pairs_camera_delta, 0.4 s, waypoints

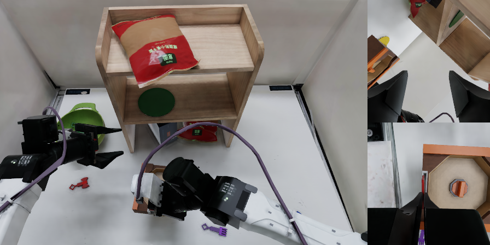R -63 229 613, -74 34 58, 6 -82 56, 2. L -190 55 648, 56 -16 81, -1 -98 -19, 62. Camera 831, 2 -56 -83

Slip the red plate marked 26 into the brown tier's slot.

R: position x=-2 y=+0 z=+3 rotation rx=-0.7 ry=+4.5 rz=+0.0 grip=-2 | L: position x=+0 y=+0 z=+0 rotation rx=-0.1 ry=+0.1 rz=+0.0 grip=+1
